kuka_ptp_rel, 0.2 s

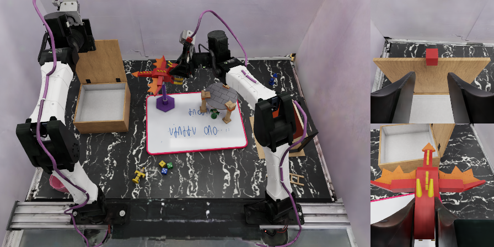R joints 24 125 108 -1 -58 -16, 474 54 241, 13 97 -19, 99 -13 2, 20. L joints 7 102 102 -21 3 1, 533 361 328, 94 6 -35, 6 -100 1, 46. Camera -168 12 930, 51 -1 -86, 0 -100 1

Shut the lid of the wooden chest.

R: PTP_REL {A1 -0.05, A2 0.13, A3 -1.01, A4 1.11, A5 -0.05, A6 -0.05}
R: GRIP(0.0)
L: PTP_REL {A1 0.00, A2 -0.04, A3 -0.14, A4 0.12, A5 0.00, A6 0.00}
L: GRIP(47.3)
